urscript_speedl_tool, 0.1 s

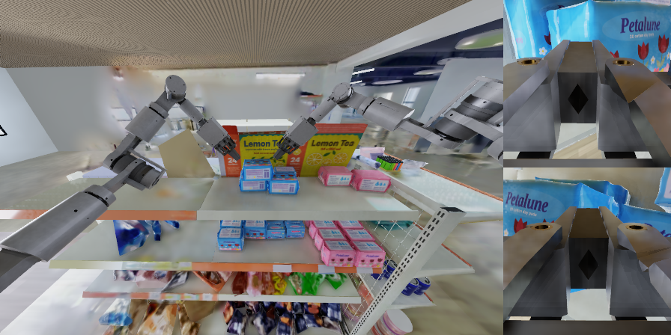R 122 250 646, -58 79 22, 82 55 17, 0. L -76 249 638, 62 78 12, 79 -61 -7, 0. Base. Camera 779, -1 44 90, 100 1 0

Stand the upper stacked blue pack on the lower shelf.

speedl(in_tool([0.023, 0.039, 0.044, 0.00, -0.03, 0.01]), a=5) # right
rq_move(255) # right
speedl(in_tool([0.018, -0.023, 0.050, -0.02, 0.08, -0.03]), a=5) # left
rq_move(255) # left
set_base([0.000, 0.000, 0.00])
